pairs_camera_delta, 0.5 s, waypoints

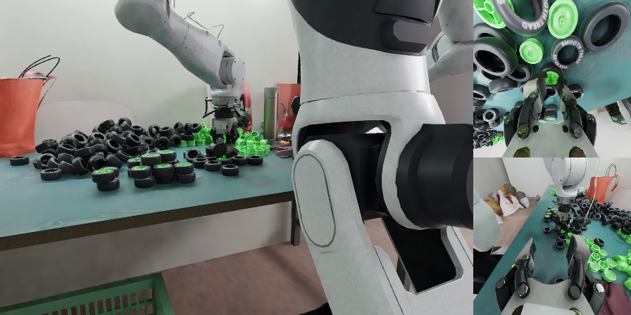R 196 -159 989, -91 9 -41, -42 -21 88, 63. L -36 -9 969, 0 97 22, 86 12 -50, 17. Camera 248, 0 -97 -23

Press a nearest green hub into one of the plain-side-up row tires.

R: position x=+0 y=+0 z=+0 grip=-1 | L: position x=+0 y=+2 z=-1 rotation rx=-0.1 ry=+0.2 rz=+0.1 grip=-1
